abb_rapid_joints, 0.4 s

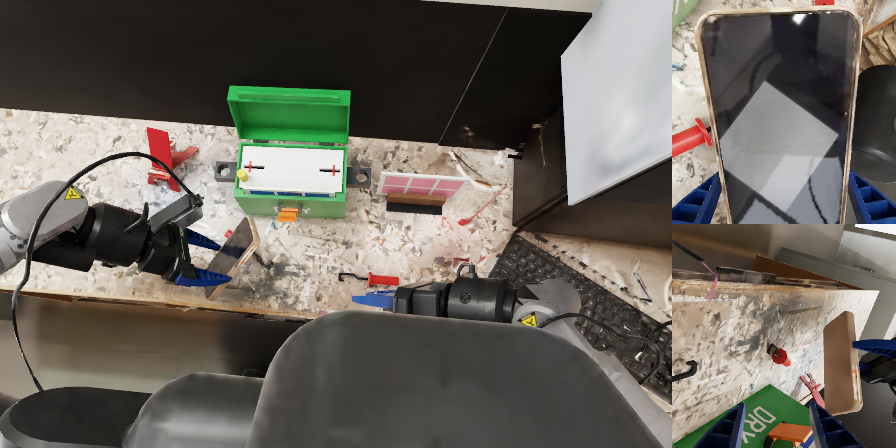R joints 4 -46 25 -126 101 -53 -80, 206 -27 152, 5 81 -58, -25 57 78, 39. L joints -25 83 -57 -94 -43 -52 -20, 245 241 116, -6 -72 -69, -75 -42 51, 75. Camera 125 17 914, 26 2 -97, 8 -100 0
T_ROB_R: MoveAbsJ [3.8,-46.5,25.4,-125.8,101.4,-53.1,-79.7], vmax, fine, tool0;
T_ROB_R: g_MoveTo 38.6;
T_ROB_L: MoveAbsJ [-25.0,82.8,-57.5,-93.9,-43.1,-51.6,-19.8], vmax, fine, tool0;
T_ROB_L: g_MoveTo 75.1;

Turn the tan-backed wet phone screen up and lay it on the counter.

T_ROB_R: MoveAbsJ [-0.8,-46.9,28.9,-127.7,110.7,-56.3,-79.6], vmax, fine, tool0;
T_ROB_R: g_MoveTo 38.7;
T_ROB_L: MoveAbsJ [-29.7,84.2,-61.2,-94.4,-49.9,-51.5,-30.3], vmax, fine, tool0;
T_ROB_L: g_MoveTo 50.6;
